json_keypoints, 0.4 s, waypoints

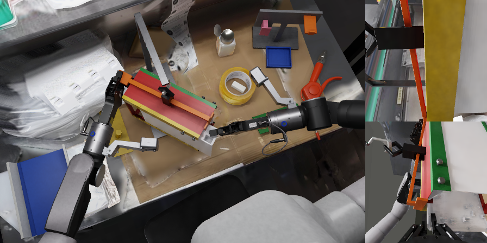R 288 -101 194, 33 93 -16, 5 -19 -98, 7. L 542 35 185, 71 -70 -1, -4 -3 -100, 20. Camera 135 75 1077, 24 -13 -96, -49 -87 0
{"right": {"points": [248.5, -213.0, 213.6, 287.4, -98.8, 207.3, 288.7, -103.9, 180.9]}, "left": {"points": [456.9, 119.2, 185.6, 541.3, 34.2, 164.4, 542.9, 35.2, 204.7]}}

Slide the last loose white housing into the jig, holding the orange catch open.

{"right": {"points": [249.6, -212.5, 213.8, 287.4, -96.3, 216.9, 289.9, -105.0, 171.7]}, "left": {"points": [456.8, 118.7, 186.2, 541.8, 34.1, 175.1, 542.6, 34.7, 195.1]}}
